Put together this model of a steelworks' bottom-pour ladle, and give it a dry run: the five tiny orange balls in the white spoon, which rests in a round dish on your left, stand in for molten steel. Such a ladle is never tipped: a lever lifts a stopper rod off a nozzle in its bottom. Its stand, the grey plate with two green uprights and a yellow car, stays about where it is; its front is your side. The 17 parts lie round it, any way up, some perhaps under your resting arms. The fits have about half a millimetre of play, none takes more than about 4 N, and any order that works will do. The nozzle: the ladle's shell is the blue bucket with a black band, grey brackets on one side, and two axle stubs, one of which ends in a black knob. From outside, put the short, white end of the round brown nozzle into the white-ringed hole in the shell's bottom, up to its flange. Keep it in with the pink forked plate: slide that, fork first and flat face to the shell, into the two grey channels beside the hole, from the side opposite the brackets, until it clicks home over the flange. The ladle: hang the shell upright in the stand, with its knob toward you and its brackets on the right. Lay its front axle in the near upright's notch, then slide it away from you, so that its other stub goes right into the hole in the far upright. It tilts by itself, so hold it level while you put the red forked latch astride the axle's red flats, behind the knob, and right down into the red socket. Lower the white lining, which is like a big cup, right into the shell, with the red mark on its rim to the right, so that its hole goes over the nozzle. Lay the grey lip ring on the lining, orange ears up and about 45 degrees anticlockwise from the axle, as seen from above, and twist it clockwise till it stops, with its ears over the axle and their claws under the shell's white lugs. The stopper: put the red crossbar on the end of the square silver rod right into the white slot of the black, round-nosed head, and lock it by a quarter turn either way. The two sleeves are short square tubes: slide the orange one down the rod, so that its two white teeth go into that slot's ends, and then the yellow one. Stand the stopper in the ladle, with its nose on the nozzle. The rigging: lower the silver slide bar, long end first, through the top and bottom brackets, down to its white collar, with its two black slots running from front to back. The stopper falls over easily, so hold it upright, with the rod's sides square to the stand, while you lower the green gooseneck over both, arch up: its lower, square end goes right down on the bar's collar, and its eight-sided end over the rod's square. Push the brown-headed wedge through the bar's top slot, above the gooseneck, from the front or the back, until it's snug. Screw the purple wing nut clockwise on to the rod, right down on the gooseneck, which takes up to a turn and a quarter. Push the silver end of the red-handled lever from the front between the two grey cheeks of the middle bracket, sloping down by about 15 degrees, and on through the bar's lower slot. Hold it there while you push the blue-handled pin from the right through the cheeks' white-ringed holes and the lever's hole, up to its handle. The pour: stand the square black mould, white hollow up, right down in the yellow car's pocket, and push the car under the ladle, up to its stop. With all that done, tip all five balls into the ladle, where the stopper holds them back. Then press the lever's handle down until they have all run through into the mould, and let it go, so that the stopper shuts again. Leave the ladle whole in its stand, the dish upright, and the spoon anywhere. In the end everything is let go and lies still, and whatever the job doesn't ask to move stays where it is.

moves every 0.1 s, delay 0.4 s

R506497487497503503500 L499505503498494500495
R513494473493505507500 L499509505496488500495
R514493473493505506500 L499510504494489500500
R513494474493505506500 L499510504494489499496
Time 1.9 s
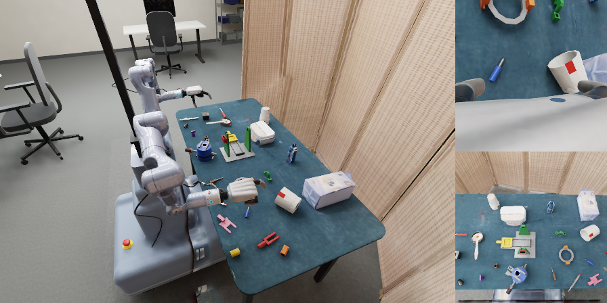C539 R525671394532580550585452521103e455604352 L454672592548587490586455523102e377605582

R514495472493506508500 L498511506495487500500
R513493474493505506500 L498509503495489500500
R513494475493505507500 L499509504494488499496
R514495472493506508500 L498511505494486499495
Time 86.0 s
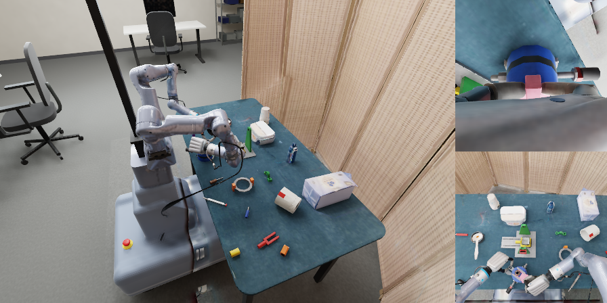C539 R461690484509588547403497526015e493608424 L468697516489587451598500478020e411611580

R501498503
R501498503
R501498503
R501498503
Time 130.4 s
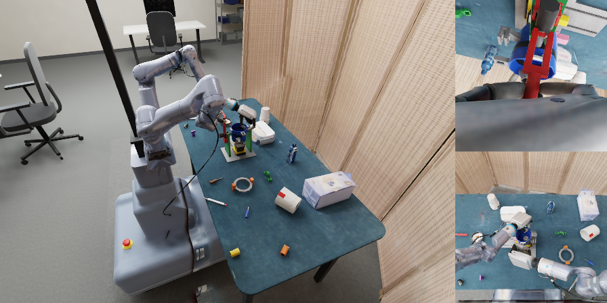C539 R494654505568572517455521587015e489573410 L525672509491596472598504482002e451575534

R500505499
R499507499
R499509499
R499508499500500499491
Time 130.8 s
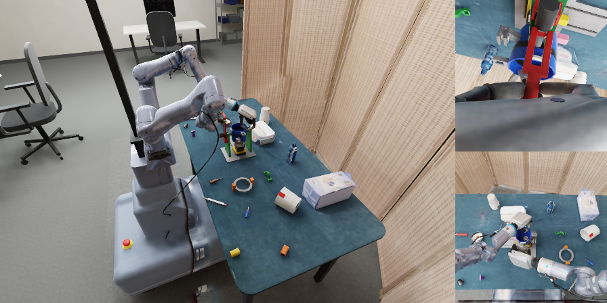C539 R495654505568571517456522587015e490574410 L525673509491596472598504482002e451575534

R500507500
R500507499
R501506500
R501505500
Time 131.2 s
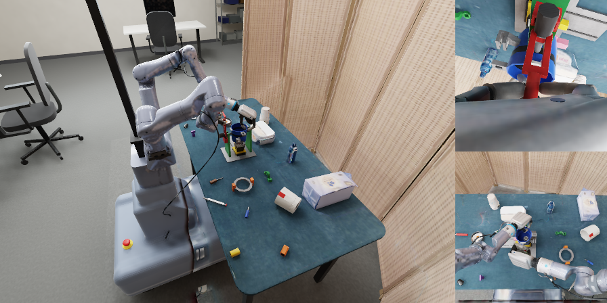C539 R494657505568572516455523586015e490575411 L525673509491596472598504482002e451575534

R501504500
R500500500
R500500500
hold
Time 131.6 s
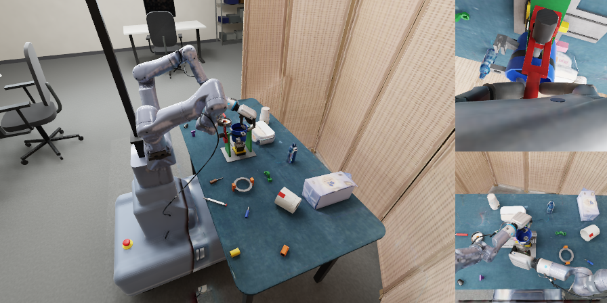C539 R494659505568571516456523587015e491577412 L525673509491596472598504482002e451575534

hold
hold
R500500500500500500514
R500501500500500500511
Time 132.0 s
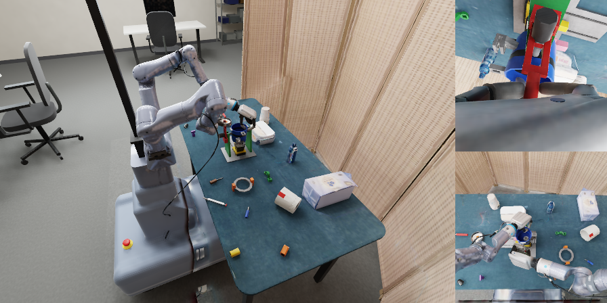C539 R495659506568571516456522587015e491577412 L525672509491596472598504482002e451575534

R500501500500500500508
hold
hold
hold
R499500500
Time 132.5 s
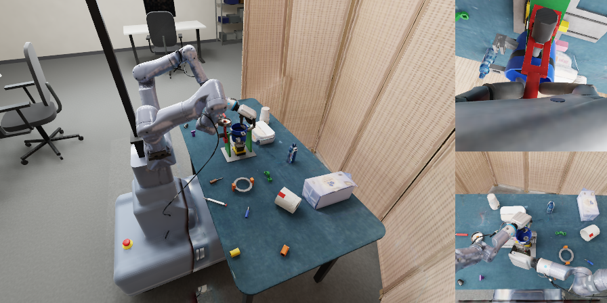C539 R495659506568571516456523587015e491577412 L525672509491596472598504482002e451575534

R499500499 L500500500499500500500
L500500500500500500500
R501500499 L500500500502500500500
R501499500
L500500500499500500500
hold
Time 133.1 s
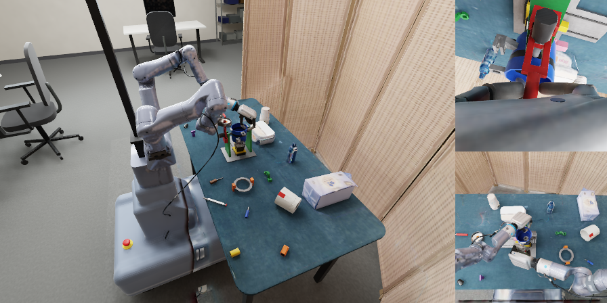C539 R495659506568571516456523587015e491577412 L525672509491596472598504482002e451575534

hold
hold
hold
hold
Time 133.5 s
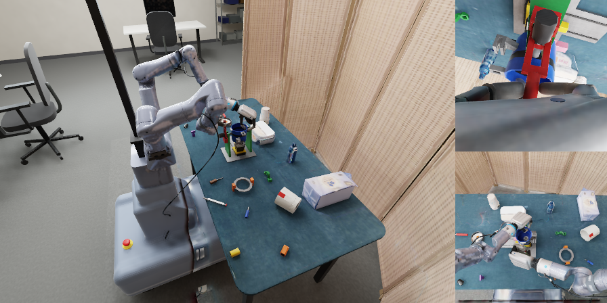C539 R495659506568571516455522587015e491577412 L525672509491596472598504482002e451575534

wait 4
R498500500 L500500500499500500500
R497500500 L500500500498500499500
R500501498 L500500500501500500500
R503501497 L501501499505500502500
R504501500 L501501499505500502500
R504501504
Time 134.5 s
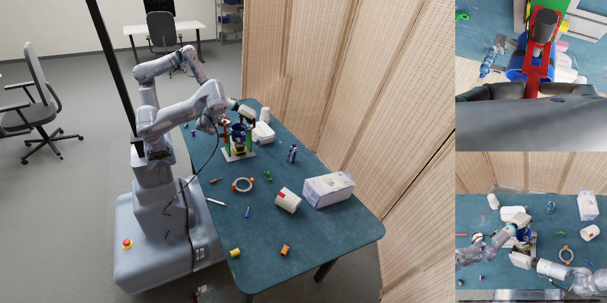C539 R494659506568571516456523587015e491577412 L525672509491595472598504482002e451575534

R499501505 L500499501498500499500
R494500504 L500498501494500498500
R493500500 L500498501493500498500
R493501496 L500499501494500498500
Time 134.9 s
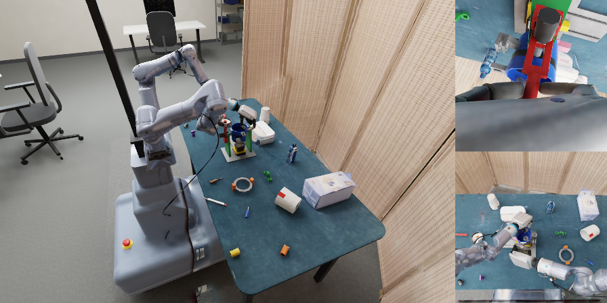C539 R495659505568571516456522587015e491577412 L526673509489596476598506482002e451574532

R499501496 L500500500499500499500
R504501497 L500501499503500501500
R504500500 L500500499503500501500
R500500503 L500500500502500501500
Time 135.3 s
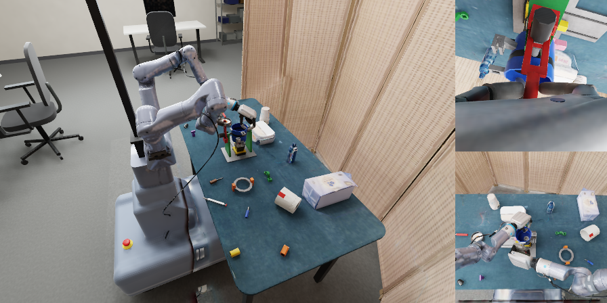C539 R494659506568571516456522587016e491577413 L525672510492595469598503482002e451575535

R499500503
hold
hold
hold
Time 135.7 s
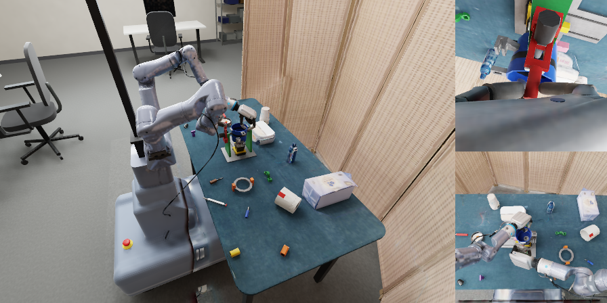C539 R495659505568571516456523587016e491577412 L526672509491595472598504482002e451575535

R499500501501500500494
R499500500500500500494
hold
hold
hold
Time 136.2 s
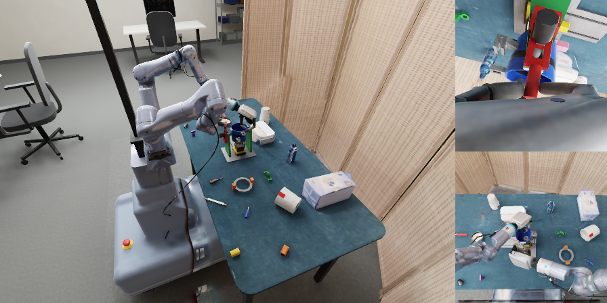C539 R495659506568571516456523587016e491577412 L525672509491596472598504482002e451575534

hold
R500500500500500500488
R500500500500500500488
R500500500500500500491
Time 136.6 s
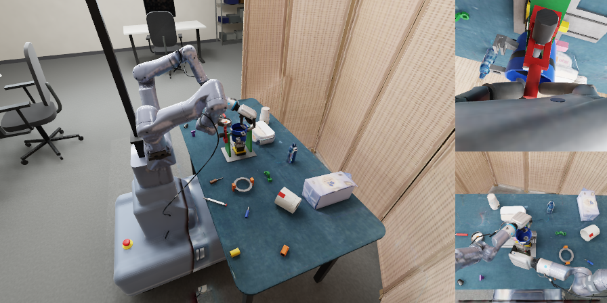C539 R495659506568571516456523587015e491577413 L525672509491596472598504482002e451575534

R500500500500500500491
R500500500500500500491
hold
hold
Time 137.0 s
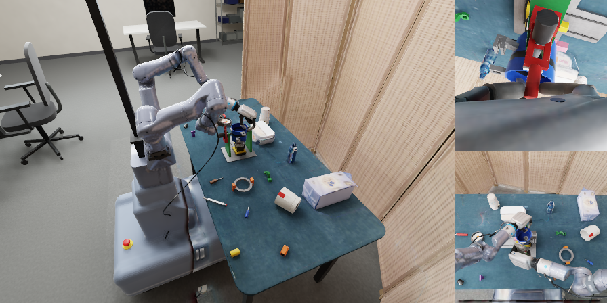C539 R495659506568571516456523587014e491577413 L525672509491596472598504482002e451575534

hold
hold
R500501500
R500502500
R500504500
R500505499
R500500500
R500500500500500500491
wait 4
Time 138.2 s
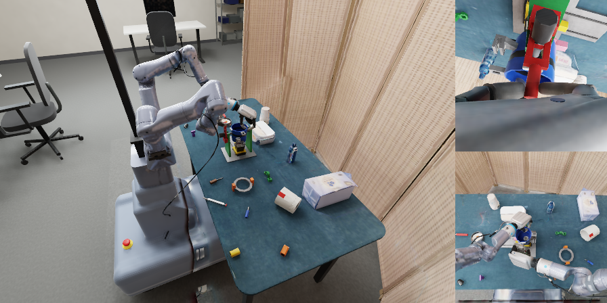C539 R495659506568571517456522587014e491578413 L525672510491596472598504482002e451575534

hold
R500500499
R499500498499500500491
hold
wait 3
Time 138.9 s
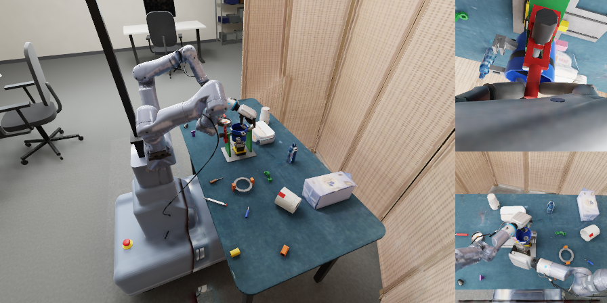C539 R495659506568571517456522587014e491578413 L525672510491596472598504482002e451575534

R501502499
R501504499
R501505499
R500505498498500501491
R500500500500500500491
hold
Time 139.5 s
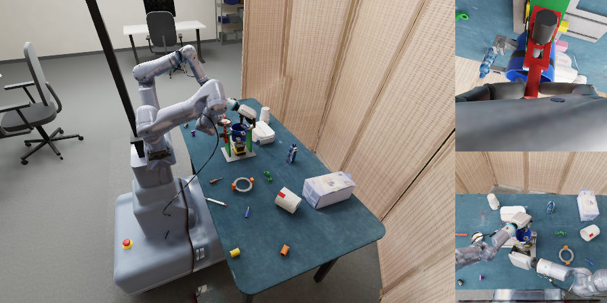C539 R494659506569571517456522587014e491577413 L525672509491596472598504482002e451575534

hold
hold
hold
R500502500499500501491
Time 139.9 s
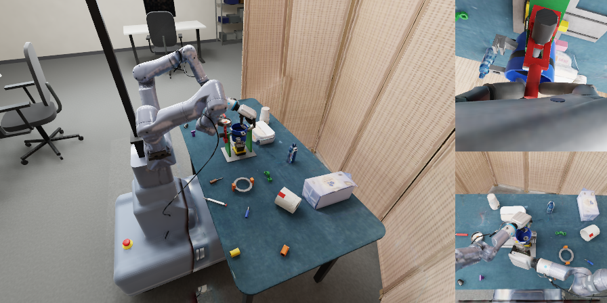C539 R495659506569571517456522587014e491578413 L525672509491596472598504482002e451575534

R500503499
R500504498
R500505497
R500508497
R500511498498501501491
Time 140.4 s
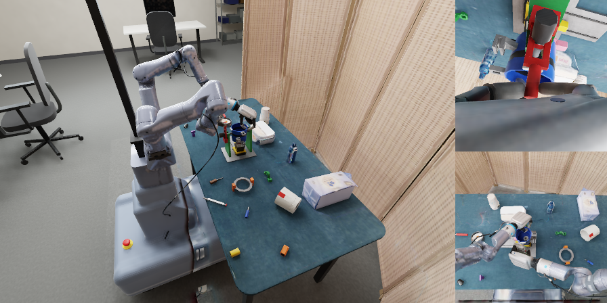C539 R495659506568571517456522587014e491578413 L525672509491596472598504482002e451575534

R500500500500500500491
R500500500
hold
hold
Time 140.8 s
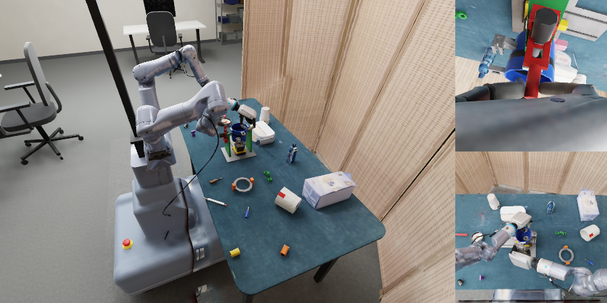C539 R495659506569570518456521587014e492579412 L526672510491596472598504482002e451575534

hold
R500501500500500500514
R500501500500500500511
R500501500500500500506
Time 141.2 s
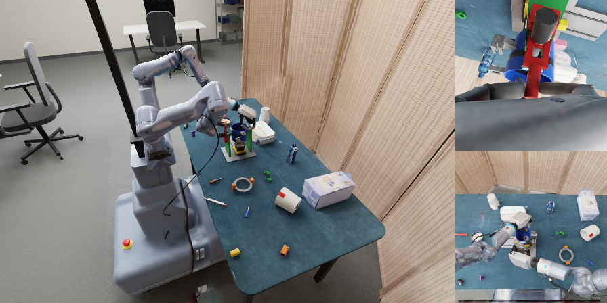C539 R495659506569570518456521587014e492579413 L526672510491596472598504482002e451575534

hold
hold
hold
R498501499 L500500500499500499500
R496501498 L500500500497500499500
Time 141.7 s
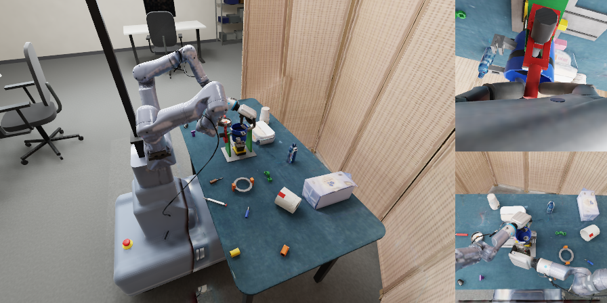C539 R495659506569570518456521587015e492579412 L526672510491596472598504482002e451575534

R500501496 L500501499502500501500
R504501495 L500502498509500503500
R506500500 L500502499507500502500
R507499506 L500501499503500501500
R500499508 L500499501496500499500
R496498507 L499499501490500497500
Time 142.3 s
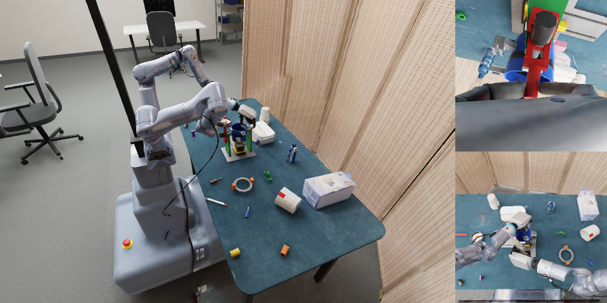C539 R494660505568571518456521587015e492579412 L526673509490596474598505482002e451575534

R494498501 L498498501489500497500
R493498495 L498498501491500497500
R499498494 L500499501498500499500
R507498495 L501500501505500501500
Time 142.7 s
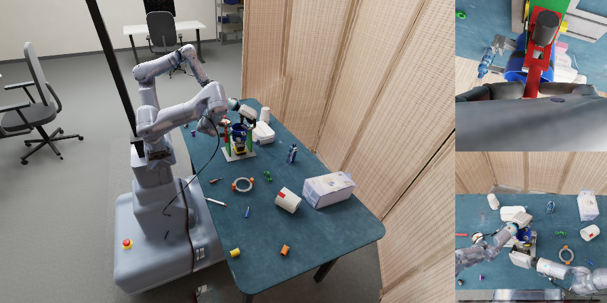C539 R495660506569570517456522587015e492579413 L526672510490596474598505482002e451574532

R509498501 L502501500509499503500
R508498506 L502501500510499503500
R505498506 L501501500508499502500
R501498505 L501500501502500500500
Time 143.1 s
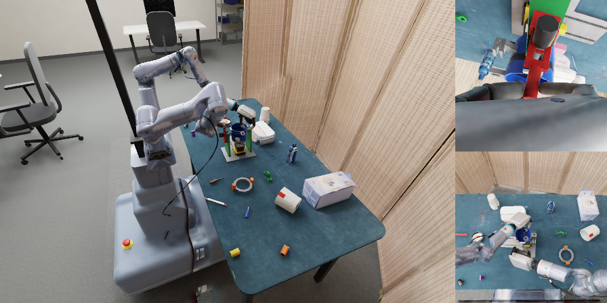C539 R494660505568571518455521587015e492579412 L525672509492594468598502481002e451577538

R498498504 L500500500498500500500
R497498503
R498498500 L499500501496500499500
R499498498 L499499501494500498500
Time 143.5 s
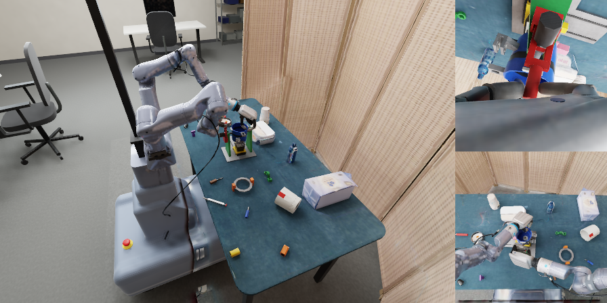C539 R495660506569571518455522587015e492579412 L526673509489597478598507482002e452573530

R500497499 L499500501497500499500
R501497500
R501498500
R501498500
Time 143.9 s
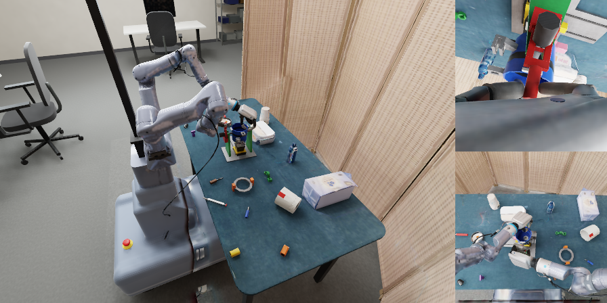C539 R495660506569571517456522587015e492579413 L526672509490596474598505482002e451574533

R501498501
R501498501
R501498501
hold
hold
R500499500500500500494
R500499500500500500494
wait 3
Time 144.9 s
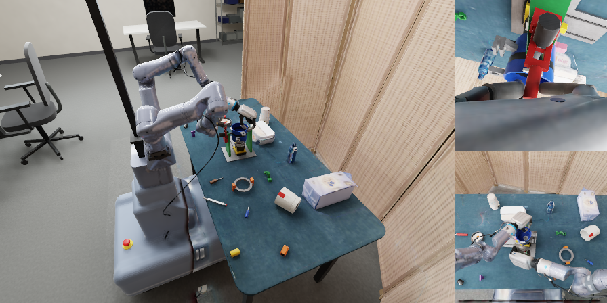C539 R495660506569571518456521587015e492579413 L526672509491596473598504482002e451575535

hold
R500500500500500500488
R500500500500500500488
R500500500500500500491
R500500500500500500491
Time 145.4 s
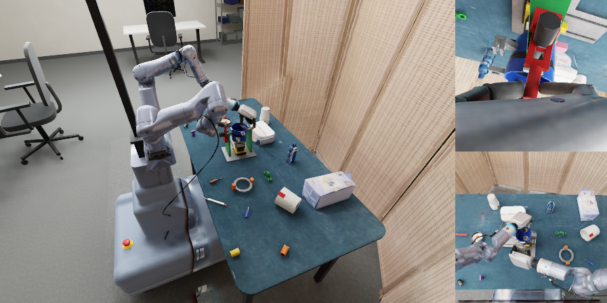C539 R495660506569571518456521587015e492579413 L526672509491596473598504482002e451575535

R500500500500500500491
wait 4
R500501500
R500503500
R500504500
R500505499499500500491
R500507497498500499491
R500509497
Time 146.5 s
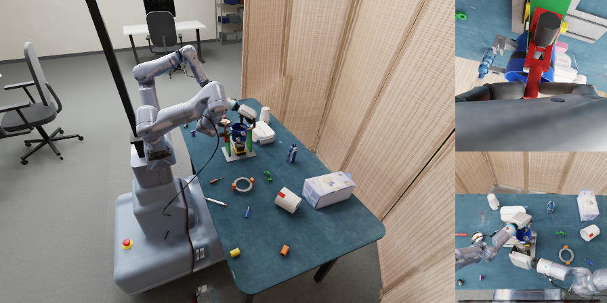C539 R495660506569570518456521587015e492579413 L526672509491596473598504482002e451575535

R500509497
R500509497498501501491
R500509496497501502491
R500509495497500502491
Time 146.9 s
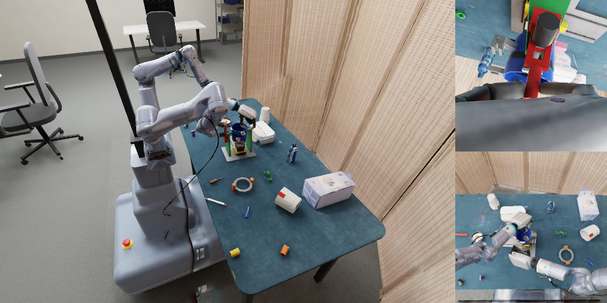C539 R495661506569570518456522587014e492580413 L526672509491596473598504482002e451575535

R500500500500500500491
hold
hold
hold
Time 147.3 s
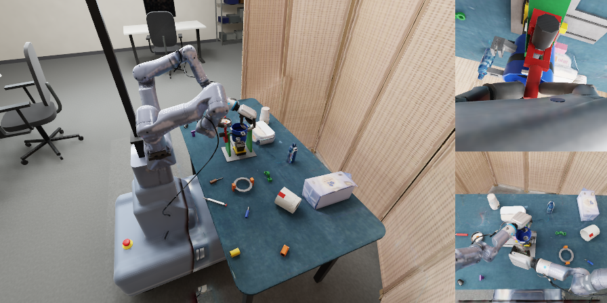C539 R495661506569570518456522587014e492580414 L526672509491596473598504482002e451575535

hold
hold
hold
hold
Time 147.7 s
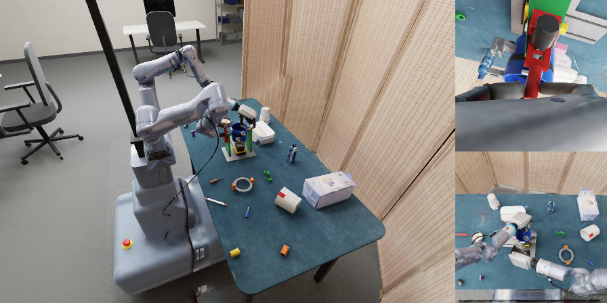C539 R495661506569570517456522587014e492581414 L526672509491596473598504482002e451575535

R499501500500499501491
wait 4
R499502500
R499503500
R499504499499500501491
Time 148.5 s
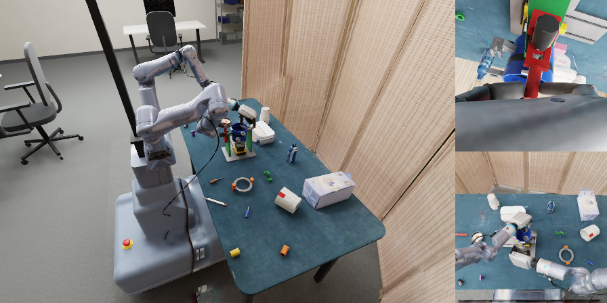C539 R495662506569570518456521587014e492581413 L526672509491596473598504482002e451575535

R500500500500500500491
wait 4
R500500500
R499500499
R498500498
R498500498
R499500499
hold
hold
R500501499
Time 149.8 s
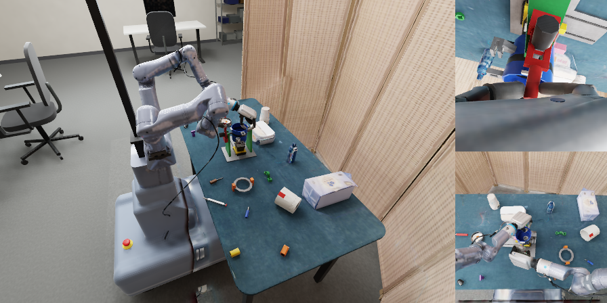C539 R495662506569570518456521587014e492581413 L526672509491596473598504482002e451575535

R500502499
R500504500
R500505500
R500504500
R499503498498500501491
R500500500500500500491
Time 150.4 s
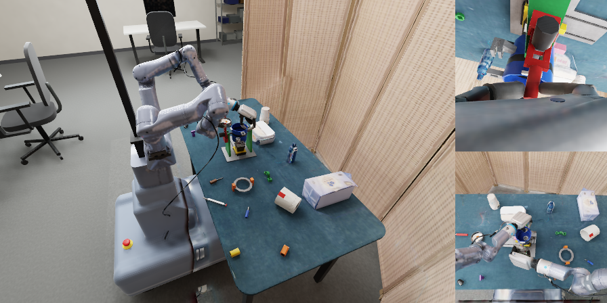C539 R495662506569570518456521587014e492581413 L526672509491596473598504482002e451575535

hold
hold
hold
R500500500500500500514
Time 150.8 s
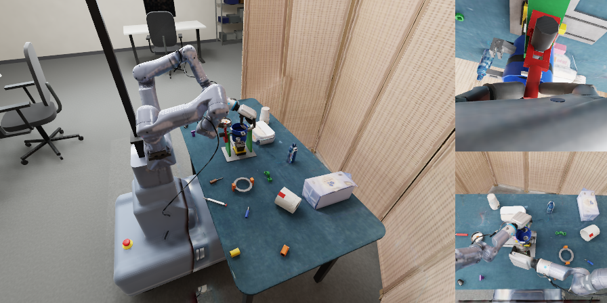C539 R495662506569570518456521587014e492581413 L526672509491596473598504482002e451575535

R500500500500500500511
R500500500500500500508
hold
hold
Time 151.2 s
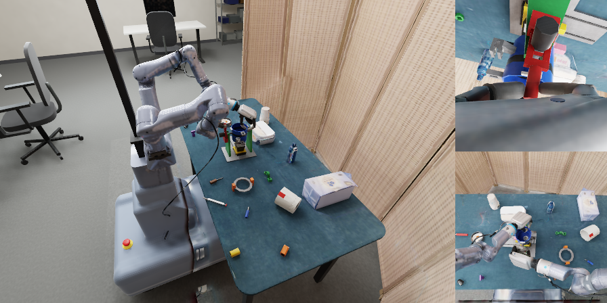C539 R495662506569570518456521587014e493582413 L526672509491596473598504482002e451575535

hold
R499500500 L500499500499500499500
hold
R500500499 L500500500500500500500
R501500499 L500500499502500501500
R500500500 L500500500501500501500
